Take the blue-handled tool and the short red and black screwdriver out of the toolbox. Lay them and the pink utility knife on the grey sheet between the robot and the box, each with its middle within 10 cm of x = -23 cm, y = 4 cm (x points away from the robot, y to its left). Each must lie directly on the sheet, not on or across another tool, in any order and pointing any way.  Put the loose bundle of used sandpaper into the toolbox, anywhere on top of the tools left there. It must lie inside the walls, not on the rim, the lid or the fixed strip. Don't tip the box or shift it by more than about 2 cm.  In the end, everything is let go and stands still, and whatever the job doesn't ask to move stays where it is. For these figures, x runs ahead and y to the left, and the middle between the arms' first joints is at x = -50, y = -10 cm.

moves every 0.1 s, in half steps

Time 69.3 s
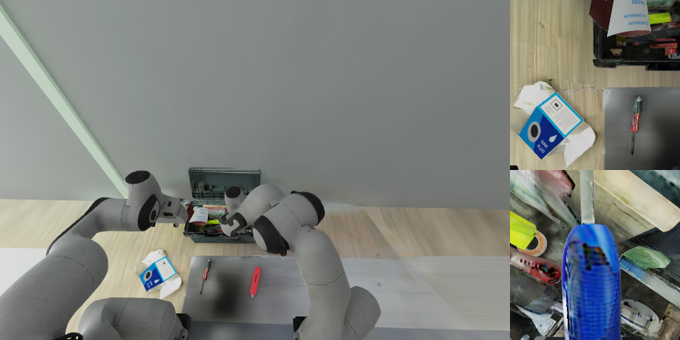C548 R482774403503600509583493556027e528645328 L415707358500600497600500498077e414618245

R486368454493508505500
R484388424493516505500
R484418401494520503500
R485454386495526502500
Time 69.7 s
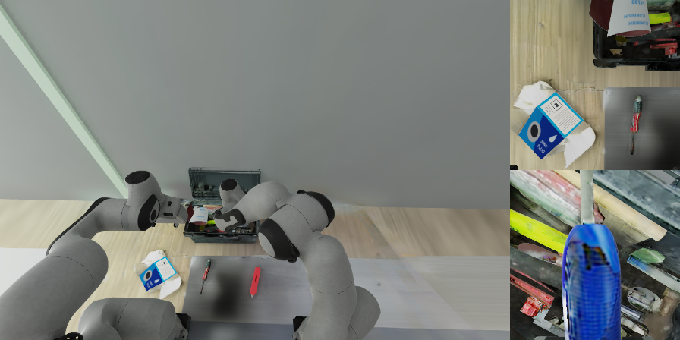C548 R477760397501600506586496551027e531636321 L415707358500600497600500498077e414618245

R484476379493530501500
R483486378494532499500
R491486405496526500500
R491484409497526501500
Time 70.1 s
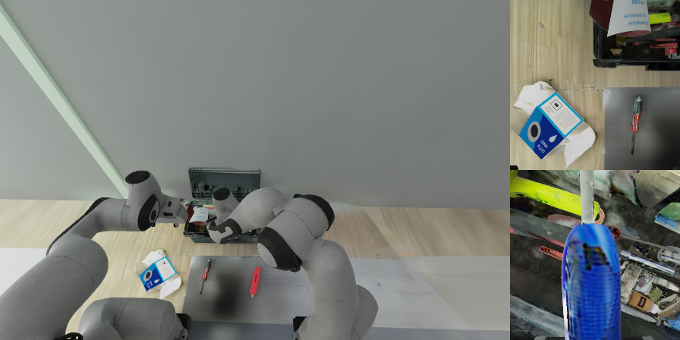C548 R472760384502600503591497541027e530633316 L415707358500600497600500498077e414618245

R491480409497528501500
R487480400499532502500
R493480415499526502500
R490480411499526502500
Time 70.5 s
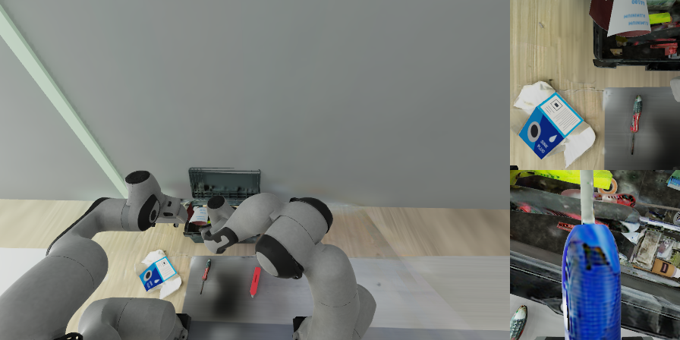C548 R468760372502600501596498528027e528630311 L415707358500600497600500498077e414618245

R490482407499528502500
R487482400498532504500
R493482415499526502500
R490482411499526502500
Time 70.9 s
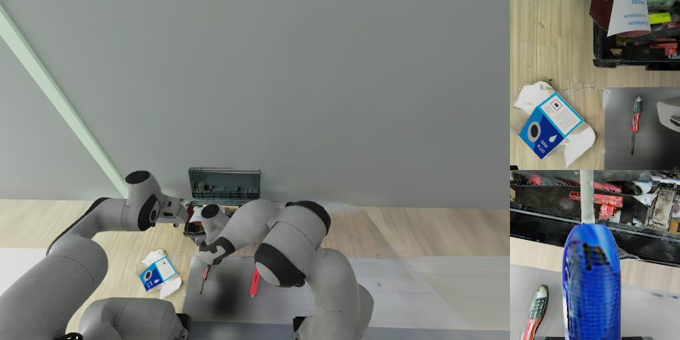C548 R463760361502600499599498516027e526629307 L415707358500600497600500498077e414618245

R489484409499528502500
R487484400498530504500
R492484417498524504500
R495502419499522502500
